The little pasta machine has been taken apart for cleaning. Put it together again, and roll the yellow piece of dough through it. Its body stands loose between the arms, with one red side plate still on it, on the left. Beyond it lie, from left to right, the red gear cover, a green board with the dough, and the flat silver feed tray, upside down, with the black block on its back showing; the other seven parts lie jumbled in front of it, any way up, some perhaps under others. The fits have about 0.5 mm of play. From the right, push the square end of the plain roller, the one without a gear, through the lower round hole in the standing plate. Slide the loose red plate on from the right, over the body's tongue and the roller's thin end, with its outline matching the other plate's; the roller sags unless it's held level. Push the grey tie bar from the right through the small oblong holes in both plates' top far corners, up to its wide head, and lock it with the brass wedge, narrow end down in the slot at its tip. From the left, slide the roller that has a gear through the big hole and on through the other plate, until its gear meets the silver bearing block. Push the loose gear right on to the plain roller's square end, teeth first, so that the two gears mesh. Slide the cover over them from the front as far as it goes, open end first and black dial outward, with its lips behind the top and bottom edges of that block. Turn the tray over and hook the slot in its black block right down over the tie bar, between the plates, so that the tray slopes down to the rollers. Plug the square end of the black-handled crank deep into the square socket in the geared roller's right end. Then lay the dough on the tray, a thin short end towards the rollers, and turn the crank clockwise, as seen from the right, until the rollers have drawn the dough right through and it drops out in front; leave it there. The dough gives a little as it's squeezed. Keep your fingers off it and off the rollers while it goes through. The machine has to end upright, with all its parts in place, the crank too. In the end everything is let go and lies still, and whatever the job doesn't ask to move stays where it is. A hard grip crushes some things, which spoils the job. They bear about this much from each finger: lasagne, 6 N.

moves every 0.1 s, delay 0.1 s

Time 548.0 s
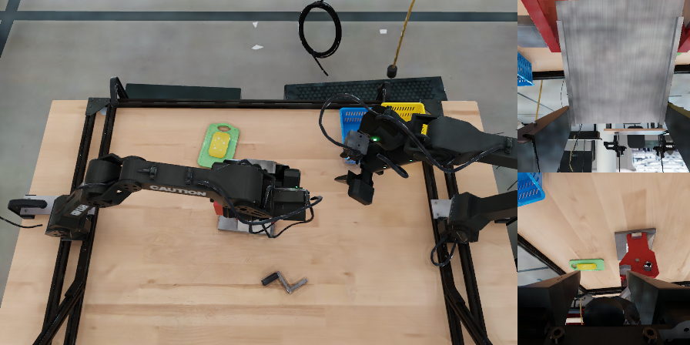C567 R538712341444582516473501404055 L494714346509566575401501512066

hold
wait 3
L500500500
L498501500
L498503499
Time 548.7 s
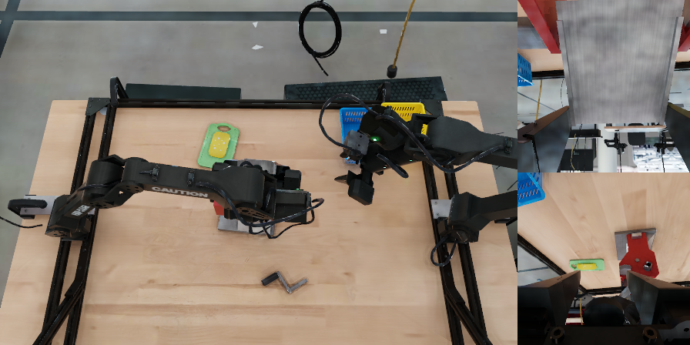C567 R538712341444582516473501404055 L494714346509565575401500512066

L499504499
L500504500
L500504500
L500504500
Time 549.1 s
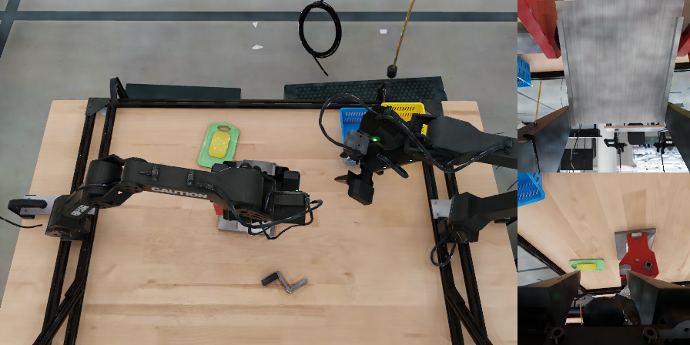C567 R538712341444582516473501404055 L493715345509565576401500512066

L500506500
L500500500
L500500500
hold
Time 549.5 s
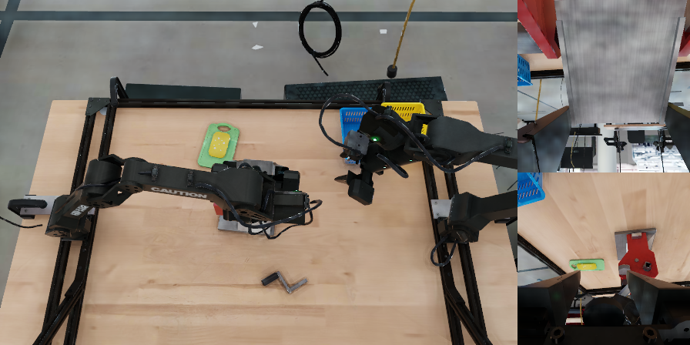C567 R538712341444582516473501404055 L493715346509565576401501512066

hold
hold
L500501499
L500502500500500499490
L500501500
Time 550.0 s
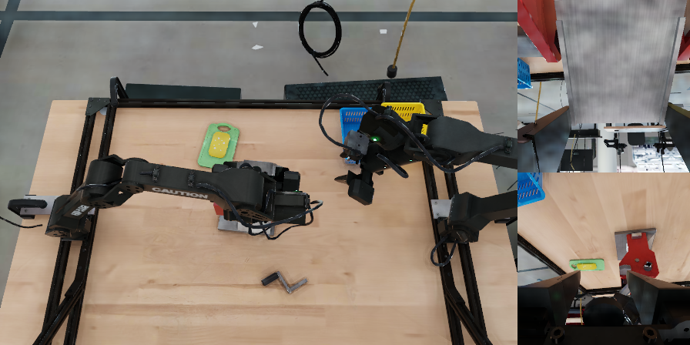C567 R538712341444582516473501404055 L493716345509565575401500512066

hold
hold
hold
hold
